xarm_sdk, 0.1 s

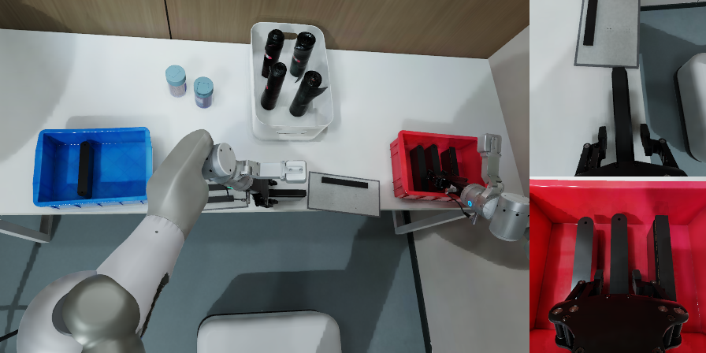R 576 -399 45, 61 -1 -80, -2 -100 0, 35. L 517 63 48, 1 -60 -80, -100 -1 0, 41. Camera 298 210 875, 29 -15 -94, -2 -99 15
right.set_servo_cartesian([575.7, -399.1, 45.0, -179.8, -37.3, -1.6])
right.set_gripper_position(418)
left.set_servo_cartesian([517.1, 63.1, 47.8, 179.9, -36.8, -89.2])
left.set_gripper_position(488)

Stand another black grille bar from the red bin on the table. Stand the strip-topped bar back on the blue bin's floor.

right.set_servo_cartesian([575.8, -399.1, 45.0, -179.8, -36.8, -1.5])
right.set_gripper_position(114)
left.set_servo_cartesian([517.0, 62.0, 39.1, 179.8, -37.2, -89.2])
left.set_gripper_position(101)
